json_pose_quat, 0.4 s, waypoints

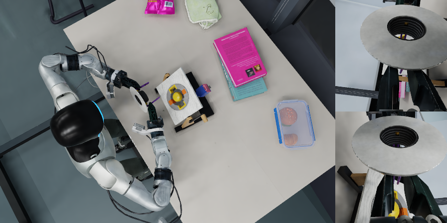R 251 17 163, 32 95 -1, 15 -4 99, 12. L 246 104 168, 53 -85 0, -14 -9 -99, 12. Camera 157 -260 1229, 12 20 -97, 85 -53 0
{"right": {"position": [0.251, 0.017, 0.163], "rotation": [0.061, 0.167, 0.692, 0.700], "gripper": 0.012}, "left": {"position": [0.246, 0.104, 0.168], "rotation": [0.138, -0.251, 0.660, -0.695], "gripper": 0.012}}

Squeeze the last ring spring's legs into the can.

{"right": {"position": [0.254, 0.012, 0.165], "rotation": [0.025, 0.210, 0.698, 0.684], "gripper": 0.005}, "left": {"position": [0.253, 0.099, 0.169], "rotation": [0.089, -0.282, 0.662, -0.688], "gripper": 0.000}}
